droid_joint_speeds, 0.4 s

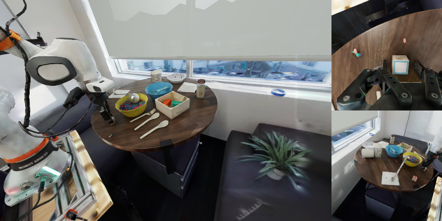R joints -9 -31 -4 -172 -3 142 9, 293 -65 29, -1 0 -100, 34 94 -1, 56. Camera 215 -587 373, 52 60 -60, 70 -71 -10

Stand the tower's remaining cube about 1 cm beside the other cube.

[0.01, 0.00, 0.00, 0.00, 0.00, 0.00, 0.00, 0.36]
